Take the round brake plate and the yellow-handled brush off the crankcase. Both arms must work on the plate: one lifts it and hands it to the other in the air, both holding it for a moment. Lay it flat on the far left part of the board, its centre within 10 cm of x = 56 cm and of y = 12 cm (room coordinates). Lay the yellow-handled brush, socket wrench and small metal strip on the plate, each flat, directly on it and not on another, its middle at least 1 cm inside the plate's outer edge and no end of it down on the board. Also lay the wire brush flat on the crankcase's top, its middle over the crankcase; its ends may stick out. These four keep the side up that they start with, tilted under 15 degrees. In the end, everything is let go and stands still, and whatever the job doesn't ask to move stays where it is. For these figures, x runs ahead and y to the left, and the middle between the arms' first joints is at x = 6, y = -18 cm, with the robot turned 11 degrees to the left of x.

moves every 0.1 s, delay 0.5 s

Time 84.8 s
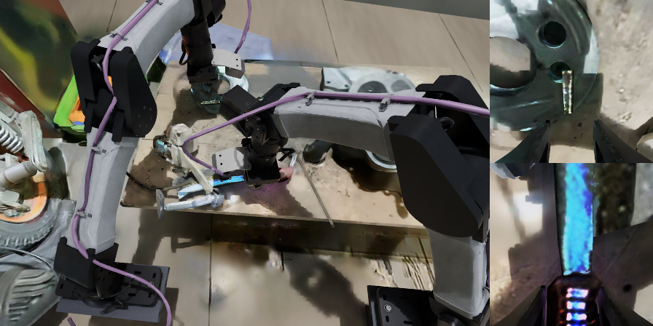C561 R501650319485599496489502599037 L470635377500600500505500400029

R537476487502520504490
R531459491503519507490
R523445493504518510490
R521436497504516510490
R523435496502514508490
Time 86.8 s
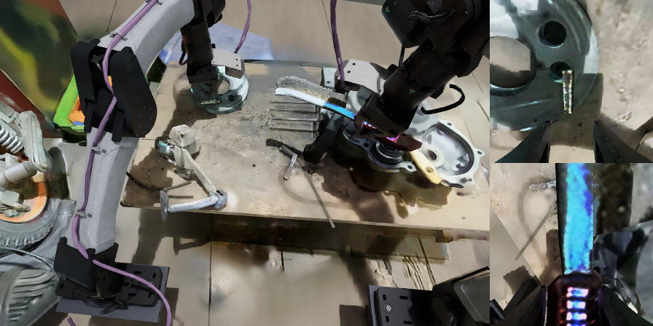C561 R552607326482598510557502582037 L469635377500600500505500400029

R519500527503500503490
R525501534504501503490
R519501526503501503490
R518508523503499503490
R517512522504498503490
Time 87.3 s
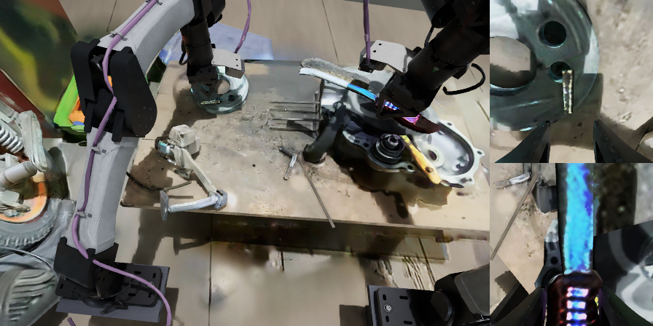C561 R561607334482598511562502579037 L469635377500600500505500400029

R518515523504498503490
R515511521504498502490
R511510520505497502490
R508508519506496503490
R507508518506496503490
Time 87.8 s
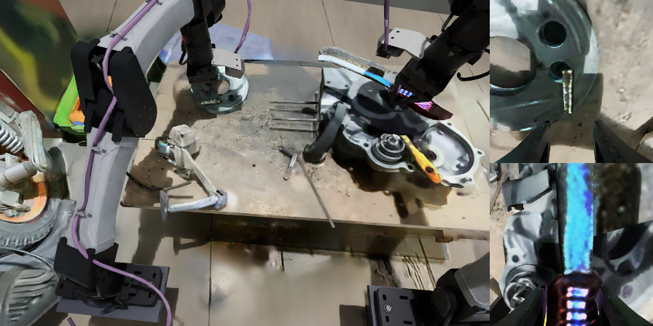C561 R570610343482598511565503576037 L469635377500600500505500400029

R507509517506497503490
R506508515505497502490
R504507514505497502490
R503508512504497502490
R504508512504497502490
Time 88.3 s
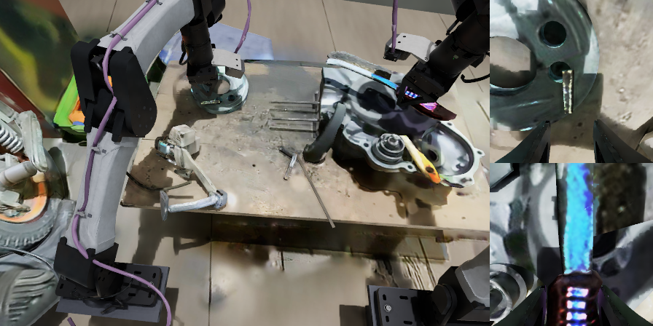C561 R577615347481598511566504575037 L469635377500600500505500400029

R504508512504497503490
R503507511504497503490
R501505509504497503490
R499503508504497502490
R498502507504497502490
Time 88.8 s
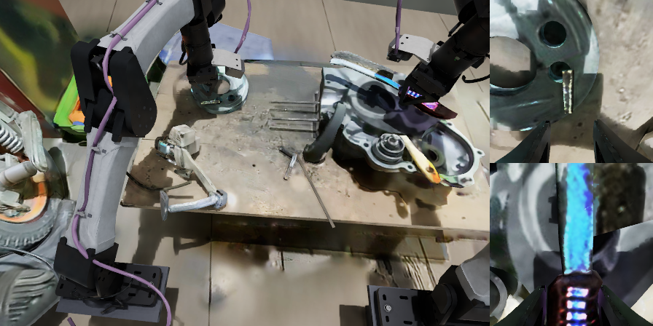C561 R579617349482598512566503575037 L469635377500600500505500400029

R498502507504498502490
R498502507503498502490
R498502506503498502490
R498503506503498502490
R498502506503498502490
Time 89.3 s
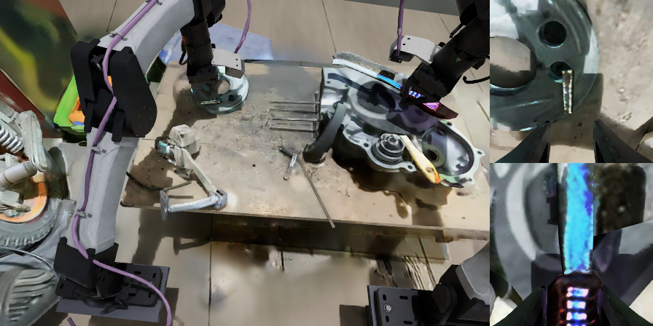C561 R581618350481597513565503576037 L469635377500600500505500400029

R498502506503498502490
R498503506503498502490
R499502506503498502490
R499502506503498502490
R499502506503498502490
R498502506503498502490
R498502506503498502490
R498502505503498502490
R498503504502498502490
R498503504502498502490
R498503503502498502490
R498503503502498502490
R498503503502498502490
R498503503502498502490
R498503503502498502490
R499503502
R499503501
R499503500
R499503500
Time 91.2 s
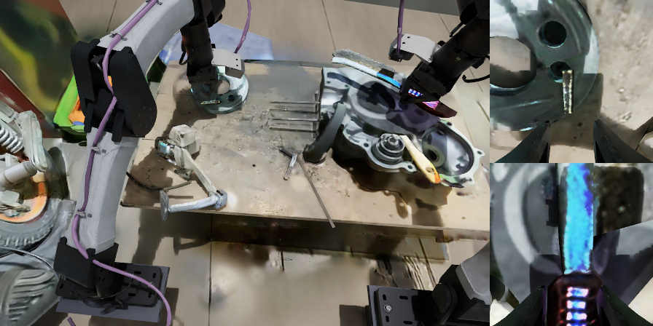C561 R581618351481597514565502576037 L469635377500600500505500400029

R499510500 L509496489500499500493
R499515500499500501490 L517492477500498500493
R499520500 L524488467
R499516502 L525486476
R499516502 L528486477503498499493
R499516502 L525490475502496499493
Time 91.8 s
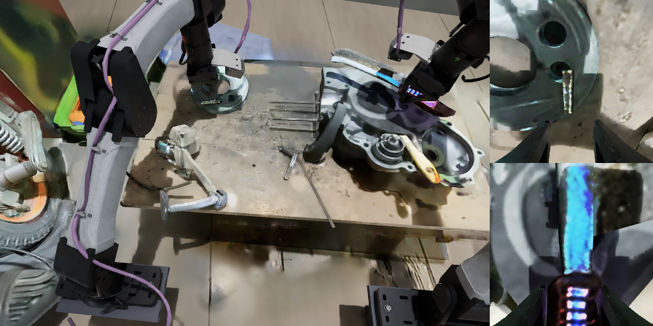C561 R580619352480597515564501577037 L469635377500600499505499400027

R499517502 L525493467500495500500
R499513502 L519493475501496500500
R499512503 L521493473502496499493
R500512503 L519496469501496499493
R500513502 L520498462500496500500
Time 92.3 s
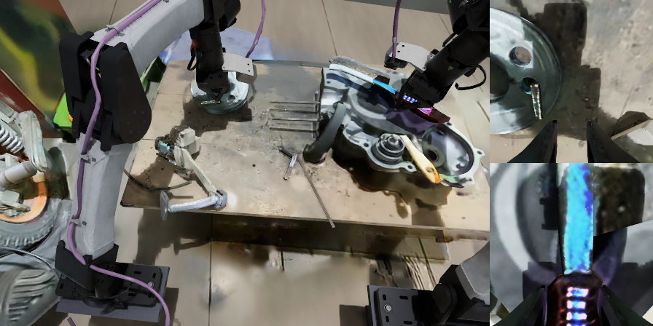C561 R580624351480597513564503577037 L477630366499600499507499400016

R500512501 L518498472501497499500
R499510499 L516502471502497499500
R500509498 L512507467502497499500
R500509497 L510510460501497500500
R501509497 L510506472502498499500
